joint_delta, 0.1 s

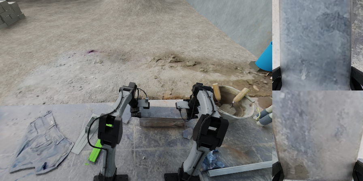R joints -18 115 103 -79 -5 -103, 369 -308 136, 3 8 -100, 100 -7 2, 92. L joints -16 121 108 -71 24 78, 398 19 132, -1 -42 -91, -100 9 -3, 92. Camera -46 44 868, 66 0 -75, -2 -100 -2

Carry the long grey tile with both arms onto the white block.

R467602618466490461459 L471597622468493458459
